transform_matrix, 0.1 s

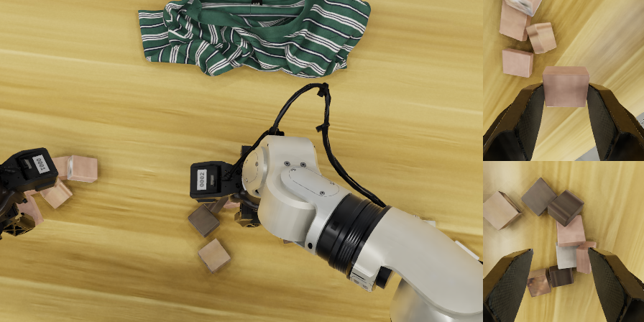R 292 10 67, 8 23 -97, 98 15 12, 47. L 230 257 75, 4 -9 -99, -78 -62 2, 33. Camera 93 -19 774, 32 5 -95, 16 -99 0
right matrix: -0.172 0.982 0.079 0.292 0.962 0.150 0.230 0.010 0.214 0.115 -0.970 0.067; gripper: 0.047
left matrix: 0.618 -0.785 0.043 0.230 -0.780 -0.619 -0.091 0.257 0.098 0.023 -0.995 0.075; gripper: 0.033

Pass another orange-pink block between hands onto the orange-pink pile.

right matrix: -0.200 0.972 0.125 0.298 0.963 0.171 0.208 0.011 0.181 0.162 -0.970 0.068
left matrix: 0.641 -0.767 0.027 0.231 -0.766 -0.641 -0.043 0.270 0.051 0.007 -0.999 0.074; gripper: 0.000
